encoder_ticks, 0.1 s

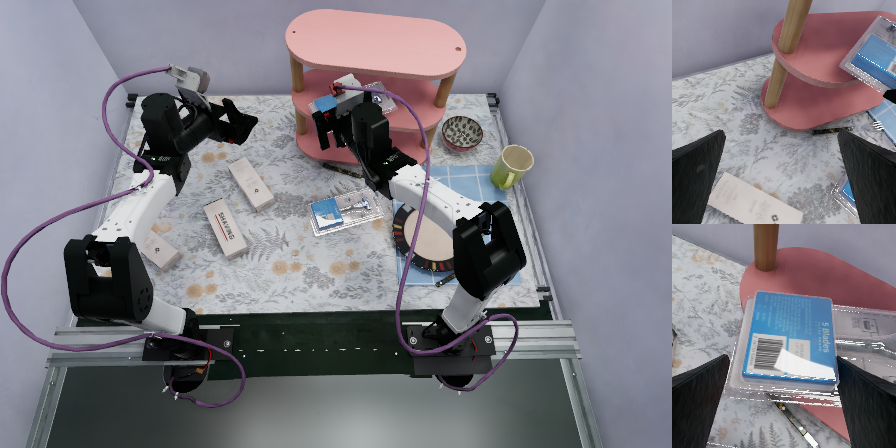R joints 33 97 73 13 8 -4, 462 -37 246, 90 41 -19, 43 -90 11, 83. L joints -4 85 64 12 30 -9, 452 183 269, 82 -56 -13, -52 -82 23, 91. Camera -186 -13 970, 46 -3 -89, -2 -100 2
2419,3156,2878,2201,2139,2000,83,2001,3019,2781,2184,2390,1946,91

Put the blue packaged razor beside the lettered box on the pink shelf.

2403,3275,2989,2258,2075,1978,76,2001,3019,2781,2184,2390,1946,91
